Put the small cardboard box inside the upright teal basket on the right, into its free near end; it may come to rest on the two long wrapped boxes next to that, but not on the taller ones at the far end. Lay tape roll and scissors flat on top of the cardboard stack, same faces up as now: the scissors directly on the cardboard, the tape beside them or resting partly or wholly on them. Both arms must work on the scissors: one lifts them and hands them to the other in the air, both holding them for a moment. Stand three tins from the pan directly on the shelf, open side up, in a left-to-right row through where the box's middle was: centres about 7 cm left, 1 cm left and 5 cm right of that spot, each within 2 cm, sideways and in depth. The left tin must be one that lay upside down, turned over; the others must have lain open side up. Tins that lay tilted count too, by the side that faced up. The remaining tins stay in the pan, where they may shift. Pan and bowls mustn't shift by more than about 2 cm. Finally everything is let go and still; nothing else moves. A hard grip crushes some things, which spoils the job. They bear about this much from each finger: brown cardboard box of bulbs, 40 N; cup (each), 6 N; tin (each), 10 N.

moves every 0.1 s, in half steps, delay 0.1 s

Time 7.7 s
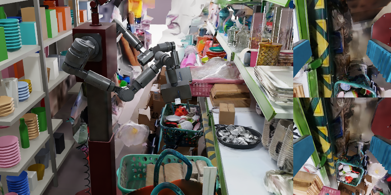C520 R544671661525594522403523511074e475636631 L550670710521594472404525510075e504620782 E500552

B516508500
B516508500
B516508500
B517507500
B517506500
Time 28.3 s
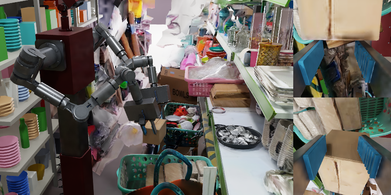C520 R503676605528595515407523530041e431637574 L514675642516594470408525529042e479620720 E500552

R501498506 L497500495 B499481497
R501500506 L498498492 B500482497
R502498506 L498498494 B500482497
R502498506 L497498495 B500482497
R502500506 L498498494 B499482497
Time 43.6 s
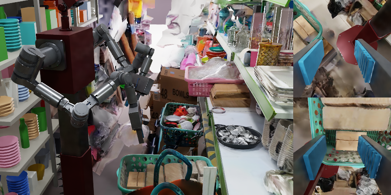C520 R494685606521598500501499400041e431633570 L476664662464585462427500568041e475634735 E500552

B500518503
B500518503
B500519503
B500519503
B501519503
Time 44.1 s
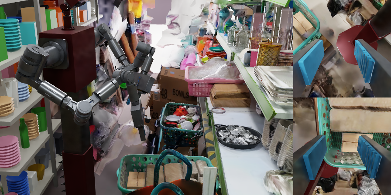C520 R495685613521598500502499400041e434633576 L477664669464585461426500568041e476634742 E500552

B501518503
B501518503
B500518502
B500518502
B500518503
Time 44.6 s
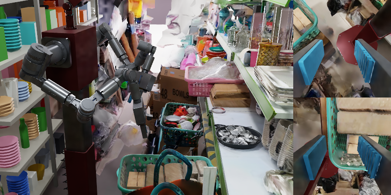C520 R497685620521598500502499400041e436633582 L479664675464585461426500567041e477634748 E500552

B500518503
B501518503
B501519503
B501519503
B500519503
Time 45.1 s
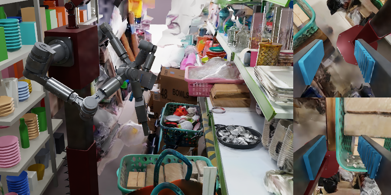C520 R499685626521598500503499400041e438633589 L480664682465585461425500567041e478634755 E500552

B504517503
B507515503
B511514503
B513513502
B513513503
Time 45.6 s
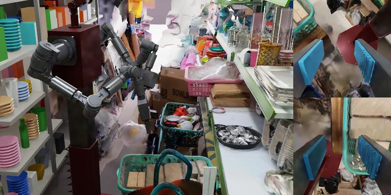C520 R502685632521598500504499400041e441633594 L483664687465585461425500566041e480634760 E500552

B513513503
B513513503
B513513503
B513513503
B513513503
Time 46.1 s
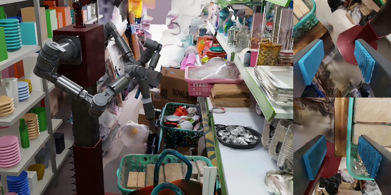C520 R508685636521598500505499400041e447633597 L488664691465585460424500566041e485634764 E500552

B513513503
B513513502
B513513502
B513513503
B513513503
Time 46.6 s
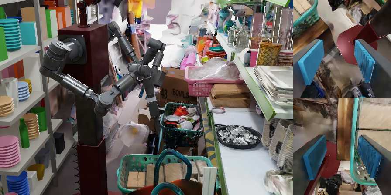C520 R513685640521598501505499400041e453633601 L493664695465585460424500565041e490634768 E500552

B513513503
B513513503
B513513503
B513513503
B513513503
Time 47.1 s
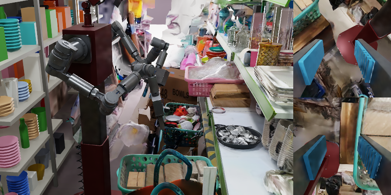C520 R519685644521598501506499400041e459633605 L499664699466585460424500565041e494634772 E500552

B513513503
B512513503
B512513503
B512513503
B513513502
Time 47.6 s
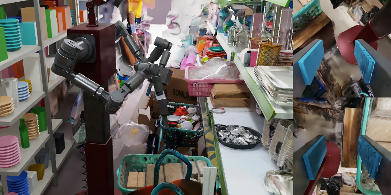C520 R524685648521598501507499400041e464633608 L503664703466585460423500564041e499634776 E500552

B513513502
B513513503
B513513503
B513513503
B513513503
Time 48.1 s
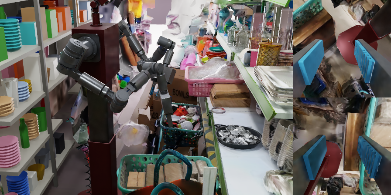C520 R530685652521598501507499400041e470633612 L509664707466585459423500563041e503634780 E500552

B513513503
B513513503
B513513503
B513513503
B513513502
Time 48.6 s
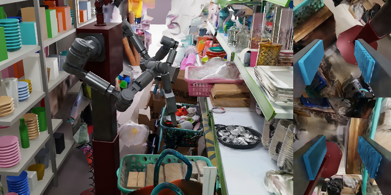C520 R535685656521598501508499400041e476633616 L514664711467585459422500563041e508634784 E500552

B513513502
B513513503
B514511503
B516509503
B517507503
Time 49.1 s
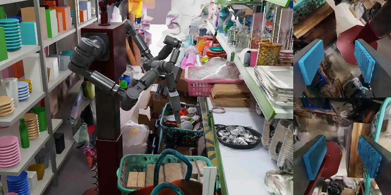C520 R541685660521598501509499400041e482633619 L519664714467585459422500562041e513634787 E500552

B518506503
B518505503
B518505503
B517505503
B517505502
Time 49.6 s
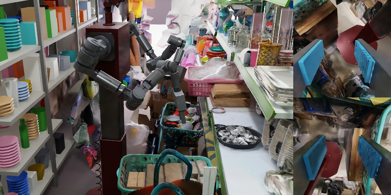C520 R547685662521598501509499400041e488633620 L525664716467585459421500562041e518634789 E500552

B517505502
B518505503
B518505503
B518505503
B518505503
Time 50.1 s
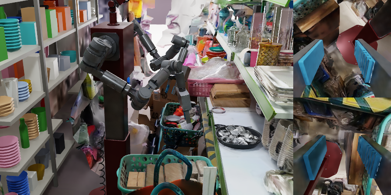C520 R554685663521598502510499401041e495633621 L531664717467585458421500561041e524634790 E500552

B518505503
B518505503
B518505503
B518505503
B517505503
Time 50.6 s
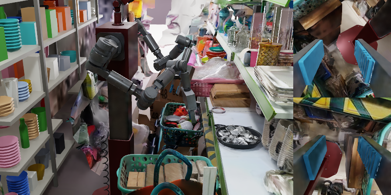C520 R560685664521598502511499401041e502633622 L537664718468585458421500561041e530634791 E500552

B517505503
B517505503
B518505503
B518505503
B518505503
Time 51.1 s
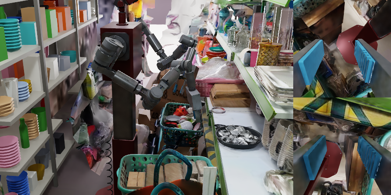C520 R567685666521598502512499401041e509633623 L543664719468585458420500560041e535634792 E500552

B518505503
B518505502
B518505502
B518505503
B518505503
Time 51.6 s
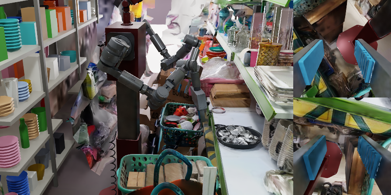C520 R573685667521598502512499401041e516633624 L549664720468585458420500560041e541634793 E500552

B517505503
B517505503
B517505503
B518505503
B518505503
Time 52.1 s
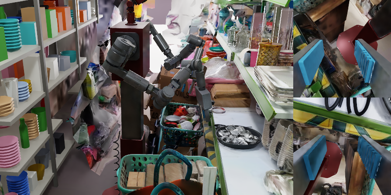C520 R580685668521598502513499401041e522633625 L555664722469585458419500559041e546634794 E500552

B518505503
B518505502
B518505503
B518505503
B518505503
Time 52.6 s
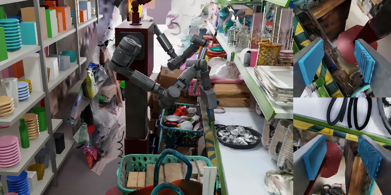C520 R586685670521598502514499401041e529633626 L562664723469585457419500558041e552634796 E500552

B518505503
B517505503
B517505503
B517505503
B513503502
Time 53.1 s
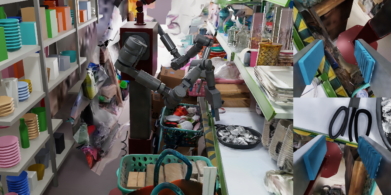C520 R593685671521598503514499401041e536633627 L568664724469585457418500558041e557634797 E500552

B508502501
hold
hold
hold
hold
R504510500500502500525
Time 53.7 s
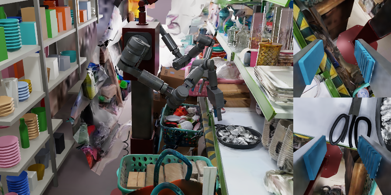C520 R595685672521598503515499401041e539633627 L570664725469585457418500558041e560634797 E500552

R506520499500504500525
R508524499500504500508
R508524501500504500500
R508524501
R508524499e489516511
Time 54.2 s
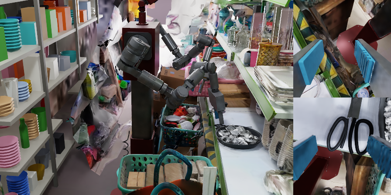C520 R598689672521598502512499401066e538634628 L570664725469585457418500558041e560634797 E500552

R506524497e489516511
R504524500
R504518500
R502514500
R502510500
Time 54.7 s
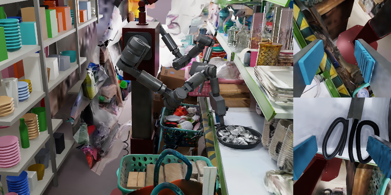C520 R599694671521598502511499401066e536637630 L570664725469585457418500558041e560634797 E500552

R502510502
R502506502500502500482
R500502500500502500482
R500502500500500500491
R500502500500500500491
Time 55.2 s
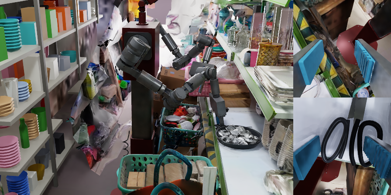C520 R599696672521598501511499401057e536637630 L570664725469585457418500558041e560634797 E500552

R500500500500500500491
R499494506
R495488513
R496484515
R496482515
R495482513
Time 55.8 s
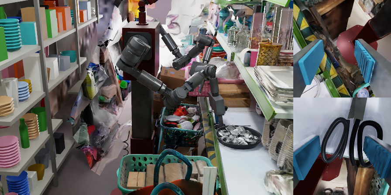C520 R598694674521598501511499401057e537637632 L570664725469585457418500558041e560634797 E500552

R495482513
R497480510
R499480508
R499480506
R498478504
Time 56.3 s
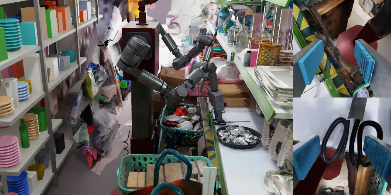C520 R597689676521598501511499401057e538635633 L570664725469585457418500558041e560634797 E500552

R500486502
hold
hold
hold
R496496515502492498490e500500498
R485482548506472495490e502496496
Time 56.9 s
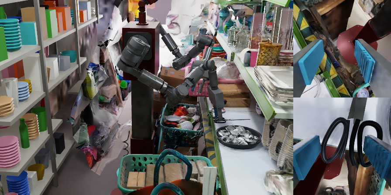C520 R597686677521598502512499401057e539634634 L570664725469585457418500558041e560634797 E500552

R464466587509446491490e505492493
R434458612511426489490e507488491
R403460618511414489490e509486489
R379468606509412491490e509486489
R370480581505420493490e509486491
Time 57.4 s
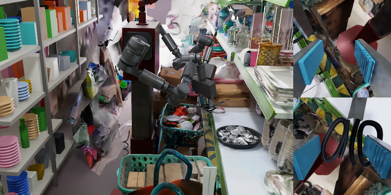C520 R580677703521595524567504426057e541631632 L570664725469585457418500558041e560634797 E500552

R383490553504436496490e507490493
R425496527502460498490e504494496
R471498507500486500490e502498498
R496500500
hold
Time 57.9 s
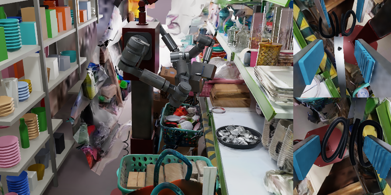C520 R560675713512593533591503458057e542629631 L570664725469585457418500558041e560634797 E500552

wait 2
R500494502 L500500500500498500500
R500486504 L500500500500494500500
R502486504 L500500500500494500500
R502488504 L500502500500494500500e511496523
R502488504 Le513492527
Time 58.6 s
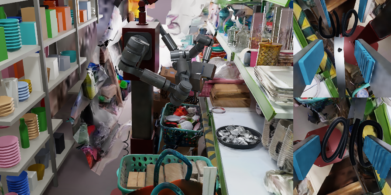C520 R560672714512593533591503458057e543628632 L570664724471585456417500555041e559634798 E500552

R502490504
R500492504e497508510 L500500500500498500500
R500492502e495510511
R500492502 Le510492517
R502492502 Le512490519
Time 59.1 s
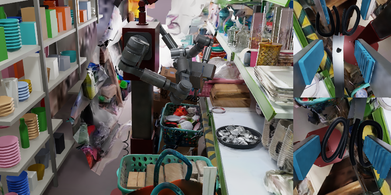C520 R561670715513593533590503457057e543628634 L570664725472585456416500554041e561634801 E500552

R502494504
R500494502
R500494502
hold
R500496502
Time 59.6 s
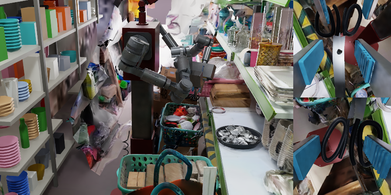C520 R561668715512593533591503458057e544627635 L570664725472585456416500554041e562633803 E500552

R502494502 Le510492515
R502494502 Le510490515
R500494502e497506506
R500494502e497506508
R500496502
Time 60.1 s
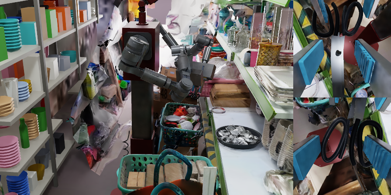C520 R561666716513593533590503457057e544626636 L570664725472585456416500554041e563631804 E500552

R502496502
L500500500500498500468
L500500500500500500468
L500500500500500500488
L500500500500500500491
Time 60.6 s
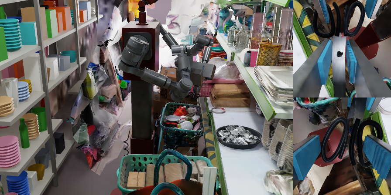C520 R561666716512593534590503457057e544626637 L570664725472585455415500553018e563631804 E500552

L500502500500500500491
L500500500500500500491
hold
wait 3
R500500500500500500514
R500500500500500500509
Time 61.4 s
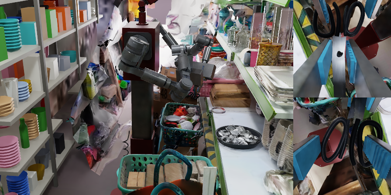C520 R561666716512593533590503458060e544626637 L570664725472585455415500553018e563631804 E500552

hold
hold
hold
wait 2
R498492496
R497484494
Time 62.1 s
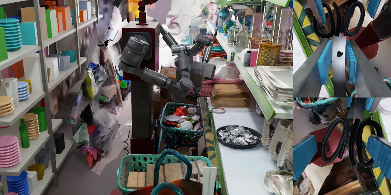C520 R561666716512593533590503457066e544626637 L570664725472585455415500553018e563631804 E500552

R497480494
R497480492
R497480492
R499480494
R500490496e497506506
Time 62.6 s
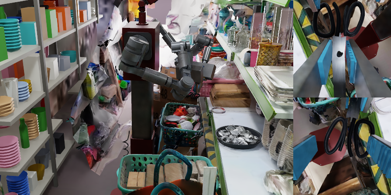C520 R561660714512593533590503457066e545624636 L570664725472585455415500553018e563631804 E500552

Re495510507
hold
hold
hold
R524502477500514500500e498506484
R584504408500552500500e492514443
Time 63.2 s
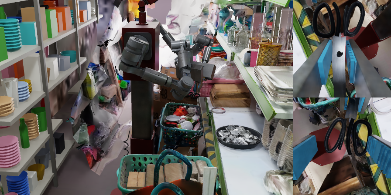C520 R562659713513593533590503456066e545625635 L570664725472585455415500553018e563631804 E500552

R640506317500596498500e478522396
R652506241499622494500e461524370
R622500205499626490500e447520367
R576494226497610490500e445512387
R534494315497570492500e460504428
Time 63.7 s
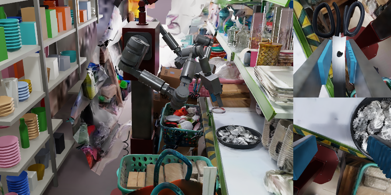C520 R593659656539592507517501402066e538629611 L570664725472585455415500553018e563631805 E500552

R508498427500526496500e483502472
R500500486
hold
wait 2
L504502500500496500490e498502500
L516502496500490498490e496506498
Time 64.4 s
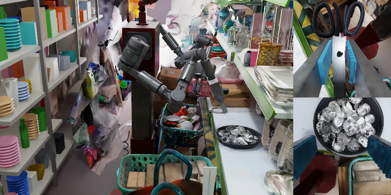C520 R595659639542591498496500400066e533629603 L570664725472585455415500553018e563631804 E500552

L531502492500482496490e491510495
L547502489499472494490e489514491
L561500489497464492490e485518490
L574498494497456492490e481522488
L584496499497450492490e478522484
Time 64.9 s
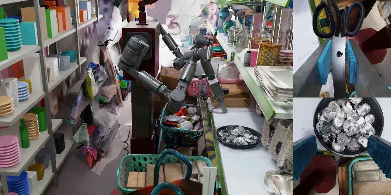C520 R595659639542591498496500400066e533629603 L582665723488586450405505531018e560635803 E500552

L591494506495444492490e476524483
L595492520493438493490e472528483
L598490533491434495490e470528483
L598490545489432495490e470526483
L591492560489432495490e468524483
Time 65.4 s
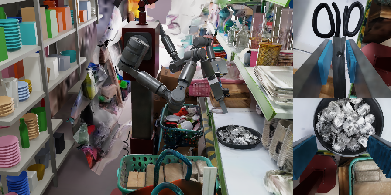C520 R595659639542591498496500400066e533629603 L607662728523582448404511474018e554641798 E500552

L583494573490432497490e468522481
L574494582490432497490e470520481
L562496590492436497490e470518483
L550500591492440499490e472516485
L538502588492446499490e474514487
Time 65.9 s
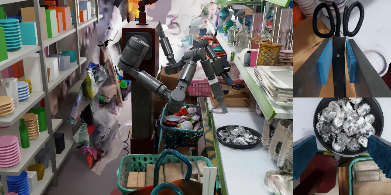C520 R595659639542591498496500400066e533629603 L626660748553577465437508422018e546646794 E500552

L527502579494454499490e477512489
L518504568496462498490e481510490
L510502551496472498490e485508494
L505502528498484498490e492504497
L501502510e496502498
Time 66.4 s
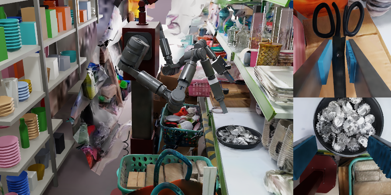C520 R595659639542591498496500400066e533629603 L632661765564575482468504405018e541649792 E500552

hold
hold
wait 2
R503504490 L500510500500502502490
R506508481 L500520500
R505508477 L500522500502500502490e506508538
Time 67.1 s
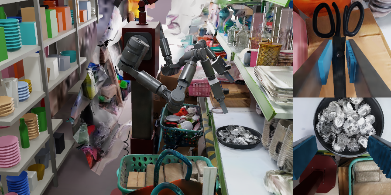C520 R595659639542591499497500400066e532630602 L632662766564575482469504405018e540649792 E500552

R506508479e492512501 L498522500e512508549
R508508479e492514505 L498518502
R506510481 L500514500
R506508479 L500512500e510502533
R505508477 L500512500e513502541
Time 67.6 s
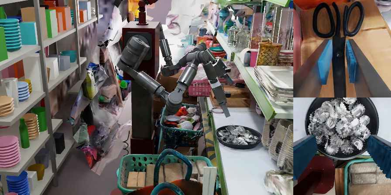C520 R597661633542591499497500400066e530632601 L632667766563575483470504405018e541651799 E500552

R507508477 L500508502502502500517
R508508481 L500502502500502500517
R505506487e497510506 L500500502500500502508
R500502496e499512512 L498494500e514494519
L498486500e517492522
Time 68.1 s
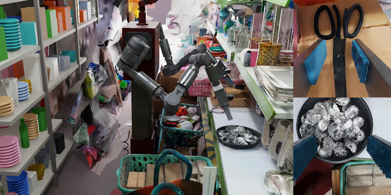C520 R599663628542591498496500400066e528633599 L632668766563576483469504405034e543651804 E500552

L498486502
L498488500
L496490500
L496488498
L498490498e510496515
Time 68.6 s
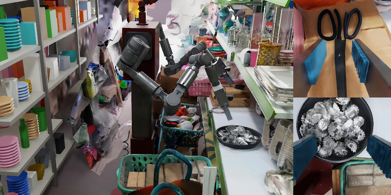C520 R599663628542591498496500400066e528633600 L631665766563576483469505405034e546649806 E500552

Re501508512 L498492498e510496517
Re502510514 L496492502
L496494500
L498494498
L498494500
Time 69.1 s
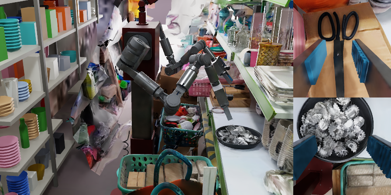C520 R599663629542591499497500400066e528634601 L630662766563576483469505405034e547648807 E500552

L498494500
hold
L498496498e506498513
L498496500e508496513
L498494500
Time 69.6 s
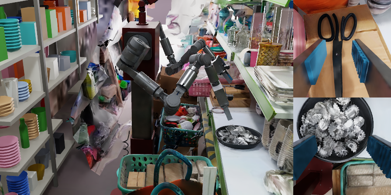C520 R599663628542591499496500400066e528634601 L630661765563576483469504405034e548648808 E500552

Re501508512 L496494500
Re502508514 L498494500
L498496498
L498494498
hold
